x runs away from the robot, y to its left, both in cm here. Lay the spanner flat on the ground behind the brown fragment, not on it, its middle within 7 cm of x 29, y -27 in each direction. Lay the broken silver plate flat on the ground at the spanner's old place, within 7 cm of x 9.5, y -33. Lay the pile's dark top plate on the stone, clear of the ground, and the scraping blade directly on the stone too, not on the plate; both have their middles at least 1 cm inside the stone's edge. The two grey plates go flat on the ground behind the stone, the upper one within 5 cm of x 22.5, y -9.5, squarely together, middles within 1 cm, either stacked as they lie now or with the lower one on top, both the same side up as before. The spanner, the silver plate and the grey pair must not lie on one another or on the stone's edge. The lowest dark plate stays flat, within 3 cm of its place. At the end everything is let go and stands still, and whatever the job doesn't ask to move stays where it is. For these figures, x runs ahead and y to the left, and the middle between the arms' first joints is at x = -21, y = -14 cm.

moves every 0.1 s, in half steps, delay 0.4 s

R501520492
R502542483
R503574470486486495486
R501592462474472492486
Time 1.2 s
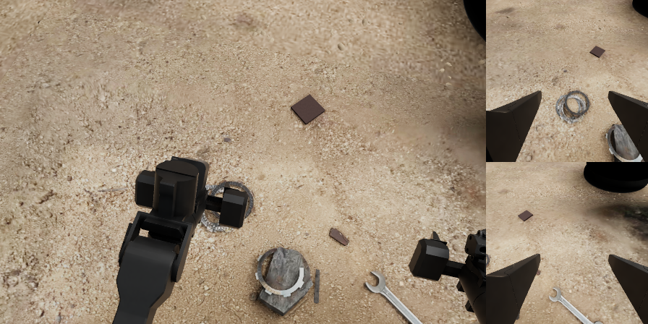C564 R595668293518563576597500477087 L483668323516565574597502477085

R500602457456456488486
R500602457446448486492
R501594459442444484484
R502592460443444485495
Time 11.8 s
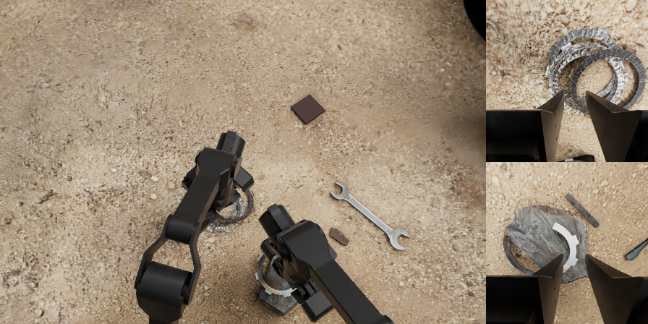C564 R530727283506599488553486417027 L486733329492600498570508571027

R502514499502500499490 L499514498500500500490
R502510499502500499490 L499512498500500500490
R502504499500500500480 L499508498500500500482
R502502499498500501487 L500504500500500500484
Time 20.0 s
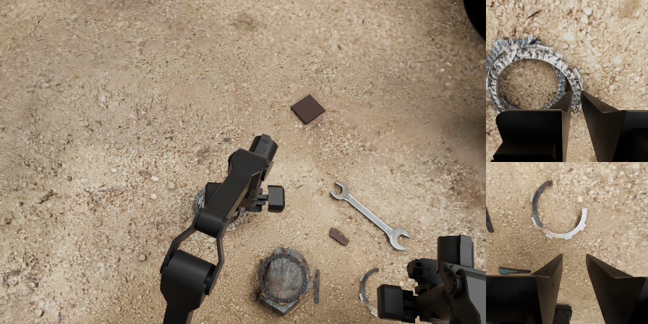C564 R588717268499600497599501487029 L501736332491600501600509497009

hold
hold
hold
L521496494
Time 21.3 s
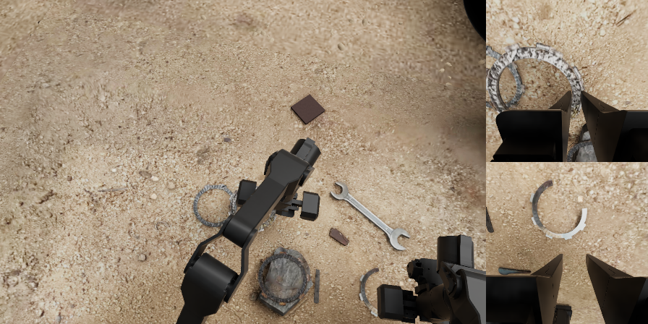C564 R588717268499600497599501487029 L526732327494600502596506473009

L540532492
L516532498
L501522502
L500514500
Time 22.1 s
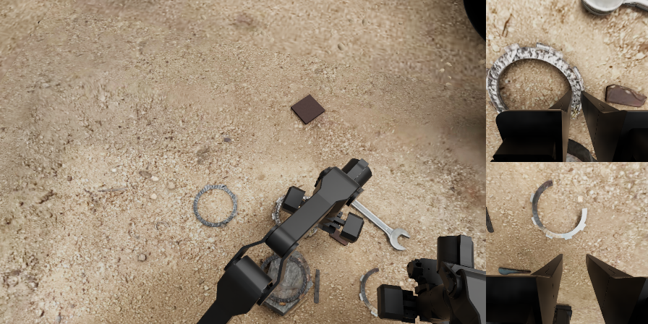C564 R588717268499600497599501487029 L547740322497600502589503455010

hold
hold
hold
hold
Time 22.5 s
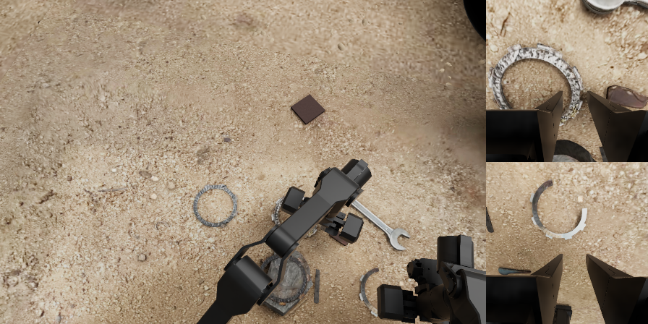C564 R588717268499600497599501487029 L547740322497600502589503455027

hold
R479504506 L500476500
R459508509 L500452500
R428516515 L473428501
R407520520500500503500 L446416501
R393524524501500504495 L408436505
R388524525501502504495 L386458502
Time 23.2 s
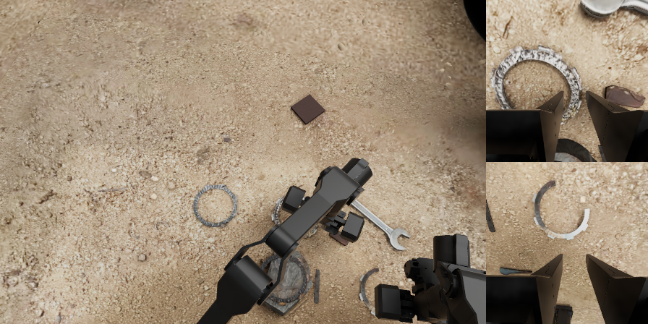C564 R583718269499600497599500488029 L546734322497600502589503455027

R390526524 L376478502497500500500
R393526524502500503500 L376482502
R412530520 L376482502496500501500
R428534517 L374482503
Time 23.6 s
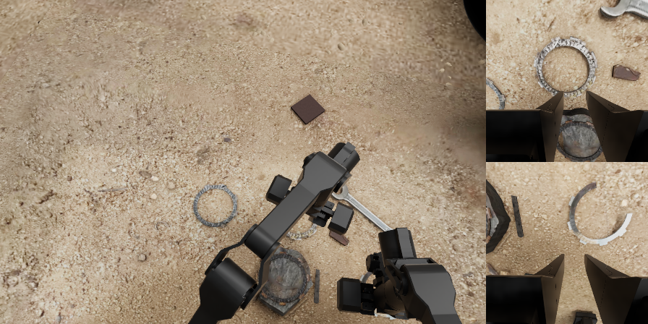C564 R565722273498600497599502487021 L531722323497600502589503455027

R462536509 L377482503
R484536505 L376484502497500500500
R498522501 L377482503
R500508500 L378482502496500501500
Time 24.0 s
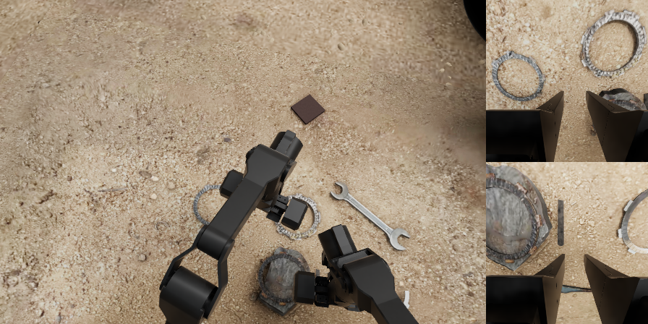C564 R546729277497600498599503488024 L506718324497600499589502455027

L394484500
L410486501
L436490501
L453494501
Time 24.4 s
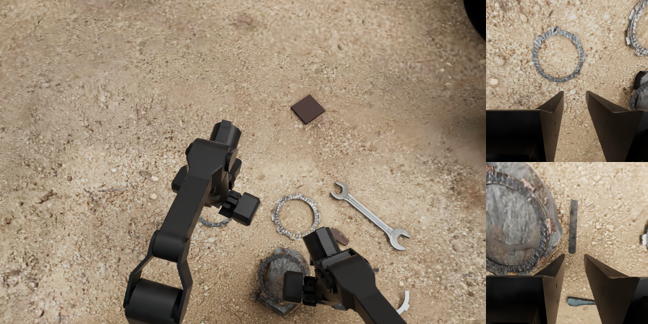C564 R544733277497600498599503487024 L478714325498600497589500455027

L477496500
L493498500
hold
hold
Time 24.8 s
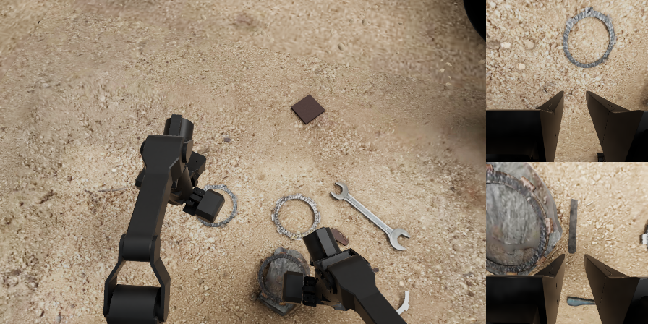C564 R544733277497600498599503487024 L466712325499600496589500455027

hold
hold
R498510501
R497522500497502500500
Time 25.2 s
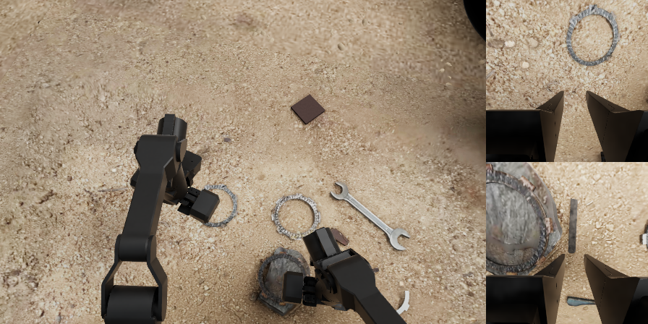C564 R544733277497600498599503487024 L466712325499600496589500455027

R499526498
R499526498
R499522498
R500518500
R500514500
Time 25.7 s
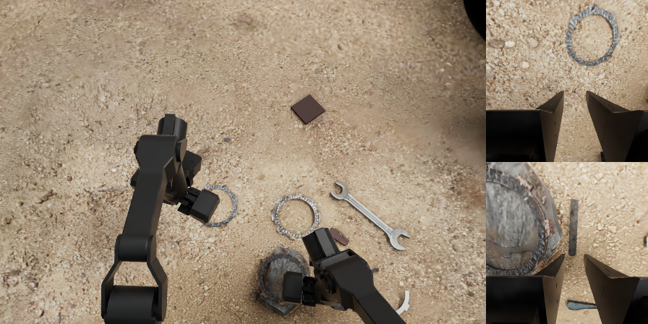C564 R544737277497600497599502487024 L466712325499600497589500455027

R500512500
R500506500500500500477
R502504499500500500477
R500494500501500502491
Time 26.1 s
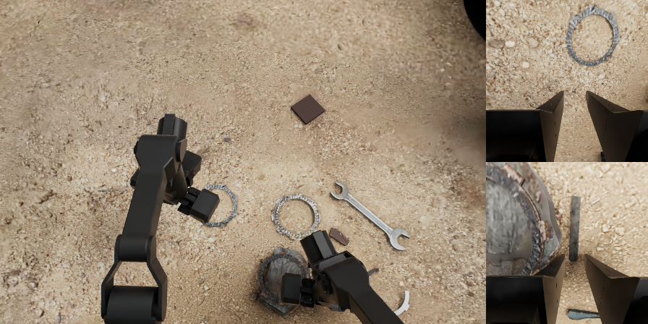C564 R544740277497600497599502487024 L466712325499600497589500455027

R502496496498500501492
R499500498500500500492
R500500500500500500492
R500474500
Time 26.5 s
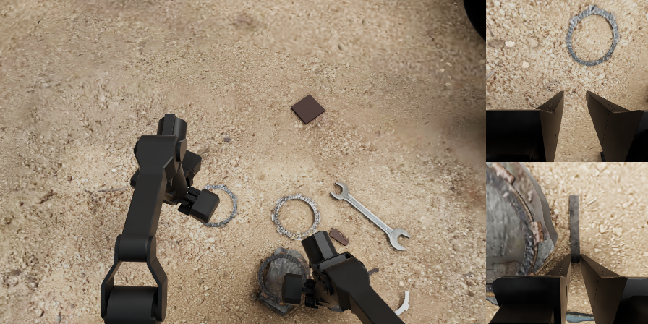C564 R545740277498600498599501486009 L466712325499600497589500455027

R502450499
R500438500
R500444500
R500468500
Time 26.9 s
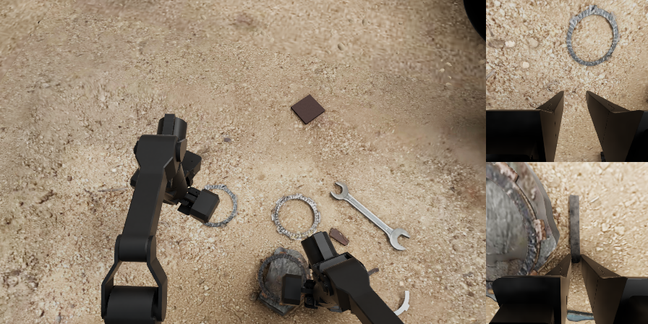C564 R545737277497600498599502486009 L466712325499600497589500455027

R500488500
hold
hold
R482488503500502500492
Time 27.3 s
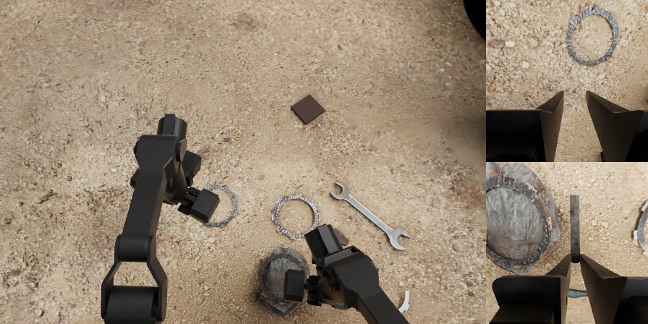C564 R545728277497600497599502486009 L466712325499600497589500455027

R466476508499506498492
R430480513492520496492
R403492518487534493492
R402510517487532493492
R419522516491524494492
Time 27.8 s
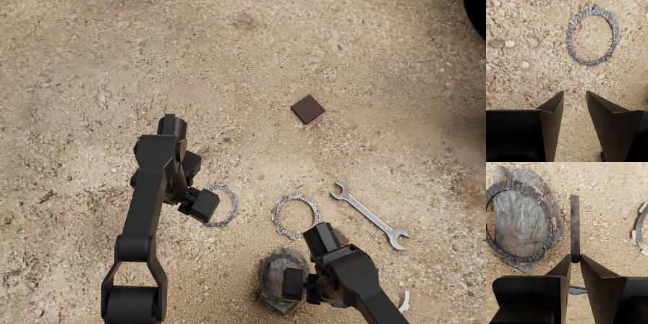C564 R541726278497600498599502485009 L466712325499600497589500455027

R456532511496512498492
R481536505
R498526501
R499516498
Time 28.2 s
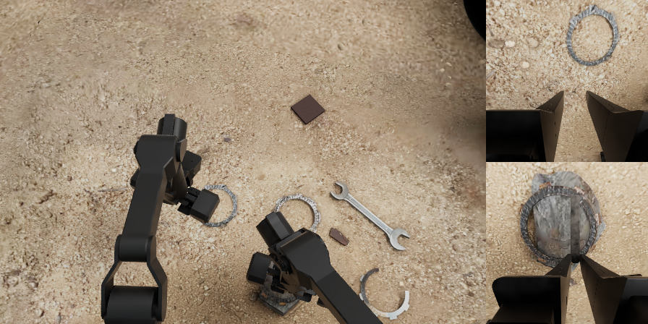C564 R524727281502599490594494466009 L466712325499600497589500455027

R500508497499500498520
R500506500499500498520
R500502500500500500518
hold
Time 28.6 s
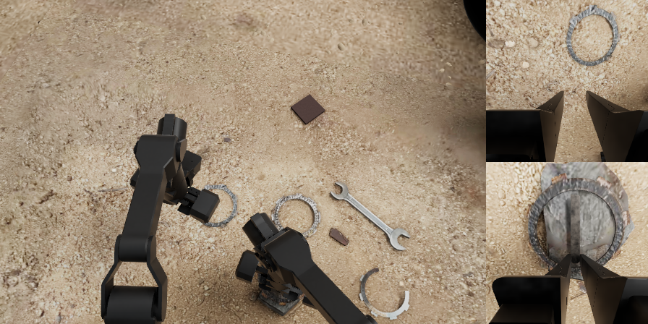C564 R522732282502599489593494464010 L466712325499600497589500455027

hold
hold
hold
R502478499
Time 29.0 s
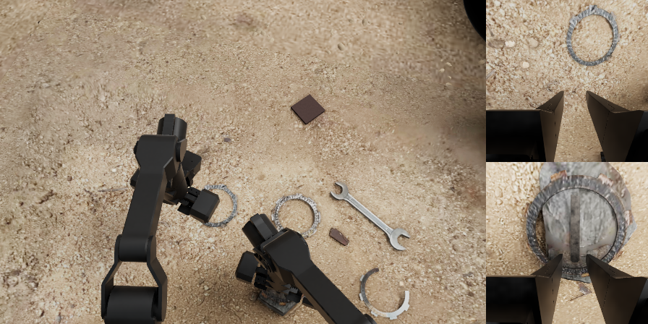C564 R522733282502599489593494464028 L466712325499600497589500455027

R504458499
R541448491
R576452485
R603470480503500500500
R613482477
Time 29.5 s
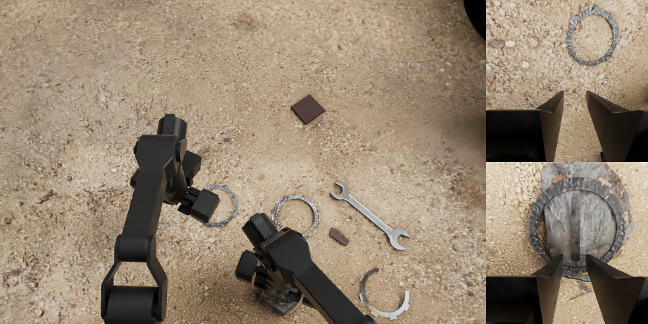C564 R523727281502599489593494464028 L466712325499600497589500455027

R619490475504500499500
R617490476
R616492474506500501500
R617492476506500501500
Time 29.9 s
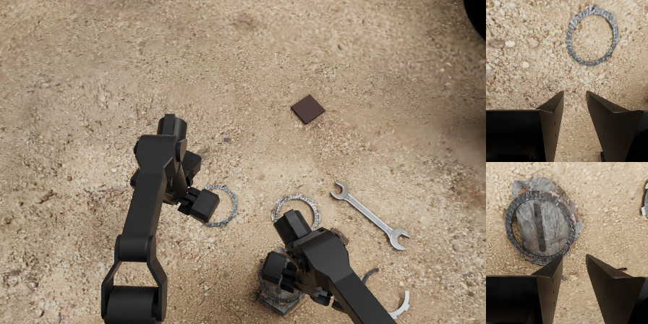C564 R540721278502599490593495464028 L466712325499600497589500455027

R615492475506500501500
R612492475
R596494477503500500500
R581494484
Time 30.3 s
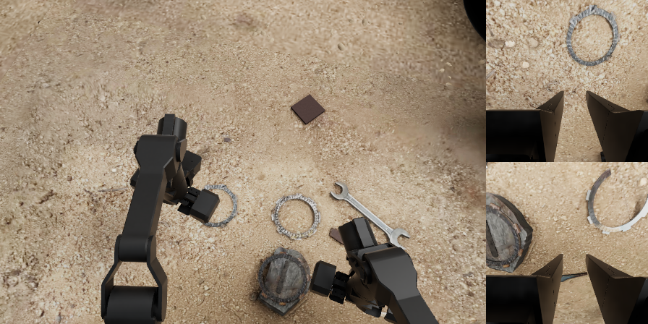C564 R566719272500600494593497463028 L466712325499600497589500455027

R557496486
R543496490503498500500
R521498494
R506498498
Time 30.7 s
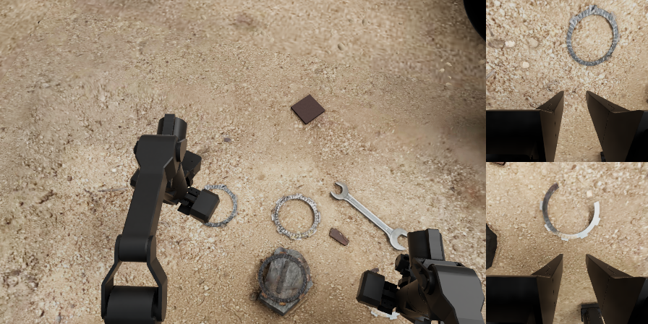C564 R584718268499600496593499463028 L466712325499600497589500455027

hold
hold
hold
hold
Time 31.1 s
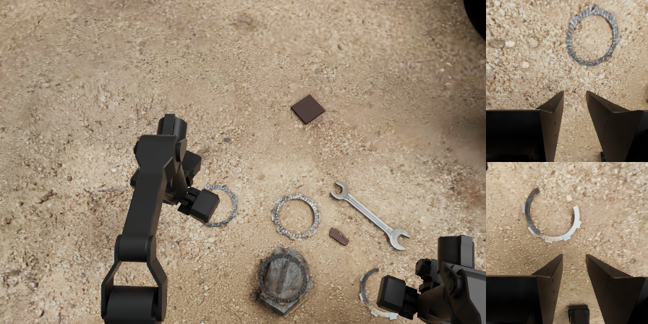C564 R589717267499600497593500464028 L466712325499600497589500455027

hold
hold
hold
hold
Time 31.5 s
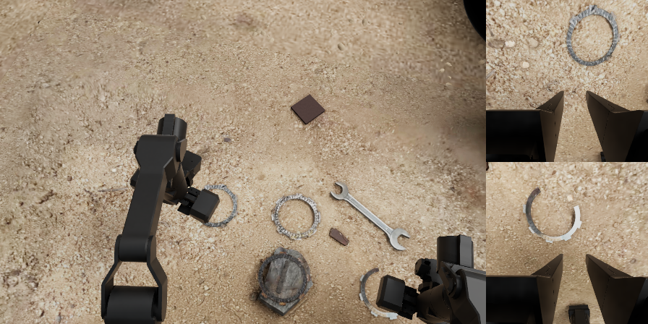C564 R588717267499600497593500464028 L466712325499600497589500455027

hold
hold
hold
hold
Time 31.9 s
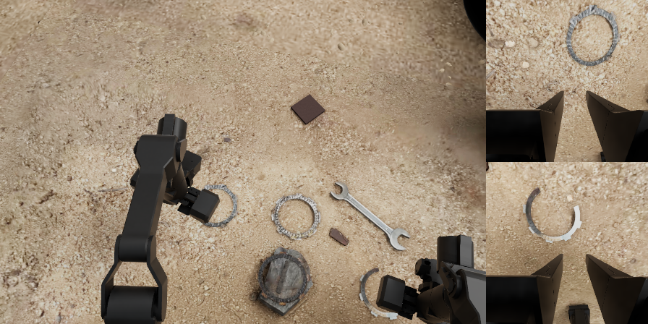C564 R589717267499600497593500464028 L466712325499600497589500455027

hold
hold
hold
hold
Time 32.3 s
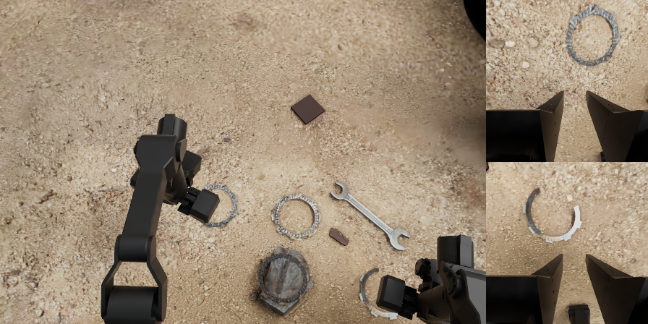C564 R589717267499600497593500464028 L466712325499600497589500455027

done
